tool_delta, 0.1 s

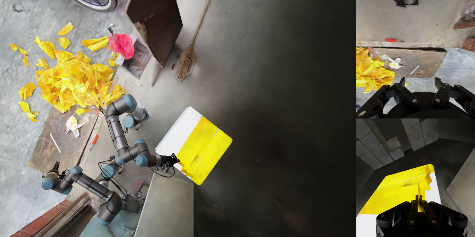R 0 1275 -255, 74 66 -14, -48 37 -80, 5. L -1033 1497 -359, -43 89 14, -33 -1 -94, 88. Camera 2109, 0 100 4, 100 0 0

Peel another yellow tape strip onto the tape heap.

R502415484502508489495 L500500500500500500501
